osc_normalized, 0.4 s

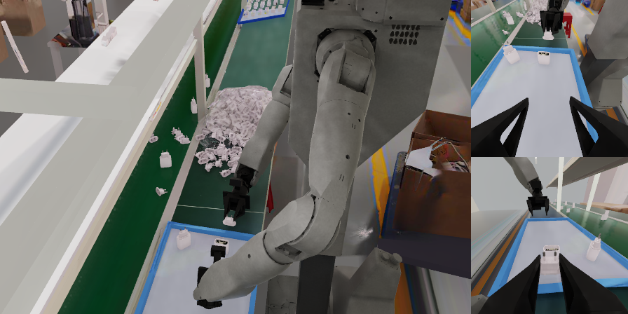R 325 50 101, 15 98 -9, 99 -15 0, 31. L 320 336 113, 1 -84 -54, -100 0 -2, 69. Base. Head 0 60. Camera 130 1456 1328, 10 -82 -56, -99 -12 0

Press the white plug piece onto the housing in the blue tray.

[0.100, 0.335, 0.024, 0.007, -0.016, 0.005, 0.65, 0.000, 0.000, 0.000, 0.000, 0.000, 0.000, -0.56, 0.000, 0.000, 0.000, 0.000, 0.000]
